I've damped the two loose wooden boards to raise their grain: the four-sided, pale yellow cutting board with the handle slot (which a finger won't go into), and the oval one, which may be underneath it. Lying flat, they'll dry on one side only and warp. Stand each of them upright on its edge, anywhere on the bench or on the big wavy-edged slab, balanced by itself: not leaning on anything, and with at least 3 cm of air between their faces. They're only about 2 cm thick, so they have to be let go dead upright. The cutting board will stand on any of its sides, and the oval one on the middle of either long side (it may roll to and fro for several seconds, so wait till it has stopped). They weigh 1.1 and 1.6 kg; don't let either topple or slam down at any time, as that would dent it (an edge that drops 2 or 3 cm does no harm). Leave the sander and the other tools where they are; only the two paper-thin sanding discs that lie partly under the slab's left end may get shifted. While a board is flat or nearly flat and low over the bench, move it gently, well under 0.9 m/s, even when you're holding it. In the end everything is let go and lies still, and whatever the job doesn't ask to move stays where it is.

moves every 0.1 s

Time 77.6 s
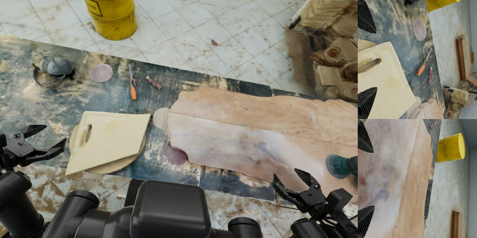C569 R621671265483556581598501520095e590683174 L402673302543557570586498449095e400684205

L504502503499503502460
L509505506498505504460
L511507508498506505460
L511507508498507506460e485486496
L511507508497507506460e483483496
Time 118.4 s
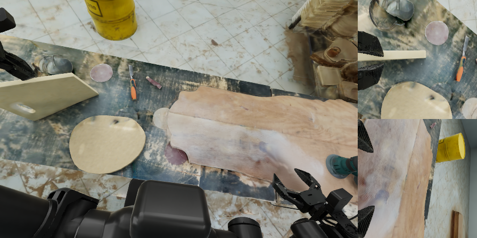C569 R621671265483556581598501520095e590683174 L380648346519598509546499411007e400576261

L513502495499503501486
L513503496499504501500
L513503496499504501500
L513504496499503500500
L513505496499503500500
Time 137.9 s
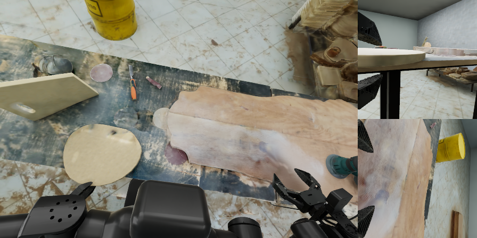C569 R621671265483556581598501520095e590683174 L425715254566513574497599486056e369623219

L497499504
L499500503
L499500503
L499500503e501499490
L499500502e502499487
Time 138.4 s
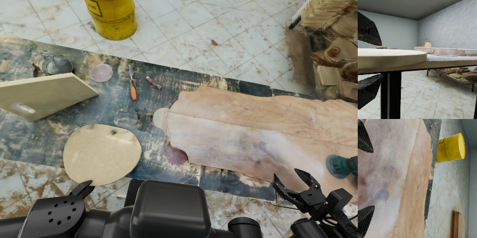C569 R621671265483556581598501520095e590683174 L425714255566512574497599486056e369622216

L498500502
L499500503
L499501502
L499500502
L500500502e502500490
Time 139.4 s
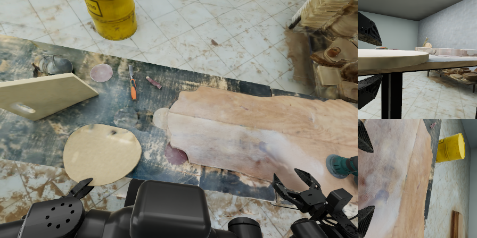C569 R621671265483556581598501520095e590683174 L425714257566512574497599486056e370621212

hold
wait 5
L500500500500500500460
L500499500500500499460
L500493500500500500460
L501486501501500500470
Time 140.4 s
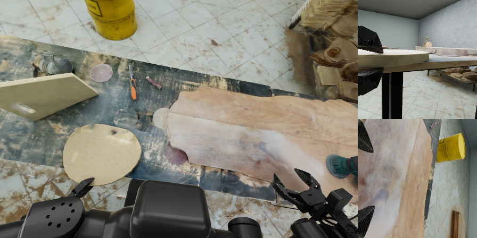C569 R621671265483556581598501520095e590683174 L425713257565513574497599486027e371619211

L502482502501500499473
L503483502501500499474
L503483502499500499475e506482487
L503482503498501500490e507479487
L503481504498501500490
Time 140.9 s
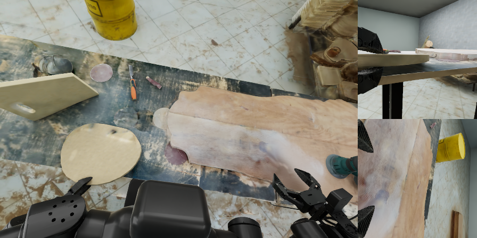C569 R621671265483556581598501520095e590683174 L425706258565516574496598483024e373610205

L503482503497501500490
L504482504496500500490
L503483504495500500490
L503483505495500500490
L503483505495501500490
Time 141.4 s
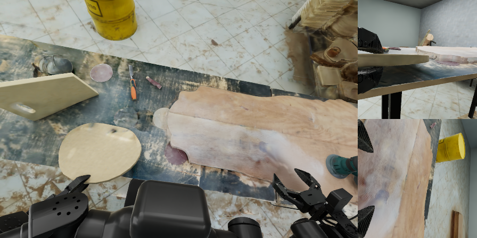C569 R621671265483556581598501520095e590683174 L425699259565524572494596473023e378598204

L503483505495501500490
L503484505495500501490
L503484505494500501490
L503484505494500501490
L503485506495501501490
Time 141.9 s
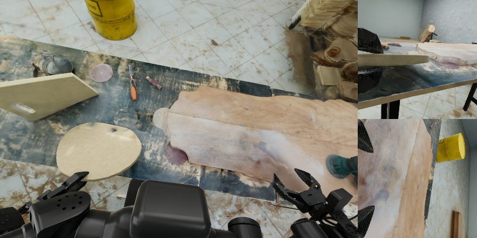C569 R621671265483556581598501520095e590683174 L426692261564532570493593464022e383587204

L503485506494501500490e512478510
L503485506494500500490e513477512
L503486506494500501490
L503486506494501501490
L503487507494501501490
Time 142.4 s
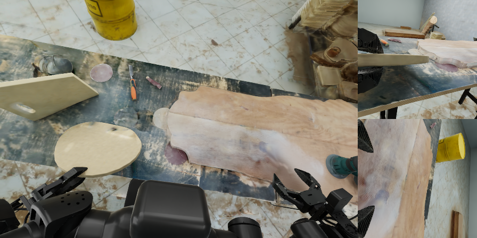C569 R621671265483556581598501520095e590683174 L426685265564541565491588453022e391575209

L504487507494500501490
L504487507494500501490
L503488507494501501490
L503488508494501501490
L503488508494501501490
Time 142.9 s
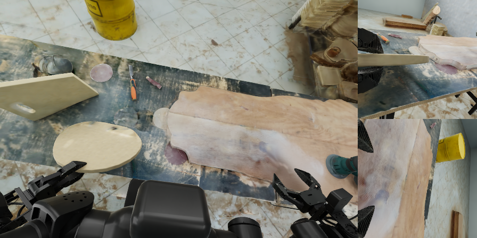C569 R621671265483556581598501520095e590683174 L427679269562550560489582444022e399567214

L504488508494501501490
L504489508494501501490
L504489509494501501490
L504489509494500501490
L503489509494500501490
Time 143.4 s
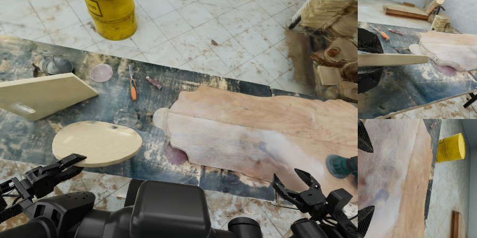C569 R621671265483556581598501520095e590683174 L428674273561557555487576436022e407561220

L503490509494501501490
L503490509494501501490
L503490510493501501490
L503490510493501501490
L503491509494501501490e513495512
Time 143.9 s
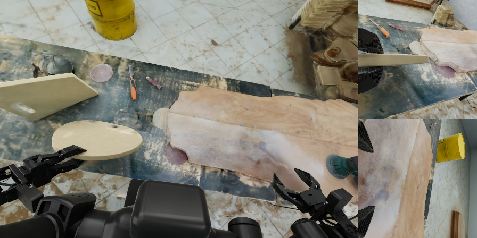C569 R621671265483556581598501520095e590683174 L429668279560565547485567427022e417556229

L503492509494500501490e512496510
L503492510494500501490
L503492510493501501490
L503492511493501501490
L503492511493500501490e511498512
